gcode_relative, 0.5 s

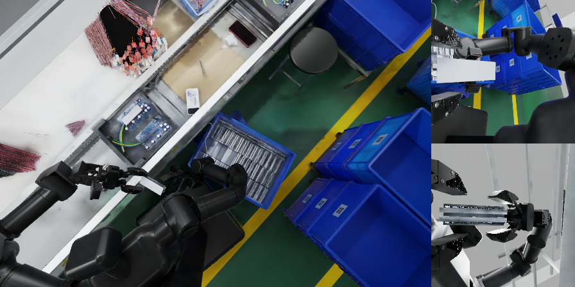R 148 -184 858, 31 46 83, -38 86 -34, 36. L 199 -150 880, -69 -54 -48, -43 84 -33, 38. Camera 70 -437 1828, 7 -6 -100, -63 -77 0

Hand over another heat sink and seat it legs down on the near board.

T1 G91 G1 X0.1 Y-0.1 Z0.0 A0.0 B0.0 C0.0 S36.6
T2 G91 G1 X4.8 Y5.9 Z10.5 A0.0 B0.0 C0.0 S0.2
